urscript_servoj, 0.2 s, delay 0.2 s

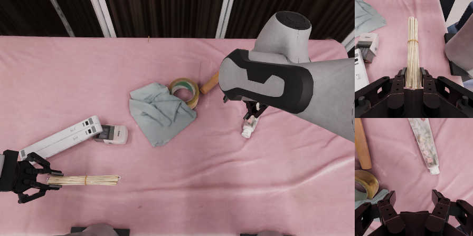R joints 0 -2 12 -145 13 136 -1, 410 -141 138, -14 13 -98, -68 -74 1, 68. L joints 4 -13 54 -164 -15 121 109, 182 370 106, 2 -66 -75, -100 -4 1, 25. Camera 88 31 871, 36 0 -93, 4 -100 1
servoj([-0.0002, -0.0272, 0.2078, -2.5367, 0.2300, 2.3812, -0.0186]) # right
rq_move(51) # right
servoj([0.0748, -0.2253, 0.9506, -2.8667, -0.2697, 2.1137, 1.9109]) # left
rq_move(181) # left

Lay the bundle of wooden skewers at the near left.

servoj([-0.1151, 0.3210, 0.1066, -2.1909, 0.1600, 2.1082, -0.4832]) # right
servoj([0.1953, -0.1056, 1.0401, -2.9391, -0.2308, 2.1936, 2.1429]) # left
rq_move(255) # left
